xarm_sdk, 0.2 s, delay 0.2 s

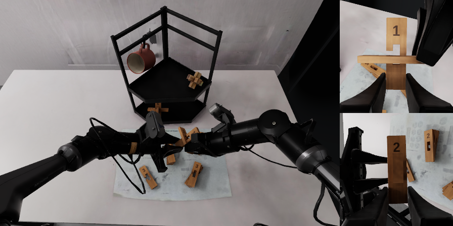R 238 -53 211, 12 72 -68, 13 -69 -71, 24. L 259 -9 186, 21 -85 -48, -95 -29 10, 24. Camera 10 2 715, 57 2 -82, 2 -100 -1
right.set_servo_cartesian([237.5, -52.9, 210.8, -133.7, -10.1, 0.3])
right.set_gripper_position(204)
left.set_servo_cartesian([258.9, -8.7, 185.8, 168.4, -60.6, -63.2])
left.set_gripper_position(206)

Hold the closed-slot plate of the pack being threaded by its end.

right.set_servo_cartesian([237.5, -52.9, 211.2, -133.7, -10.2, 0.3])
right.set_gripper_position(98)
left.set_servo_cartesian([258.2, -5.3, 182.4, 169.1, -60.0, -63.6])
left.set_gripper_position(98)
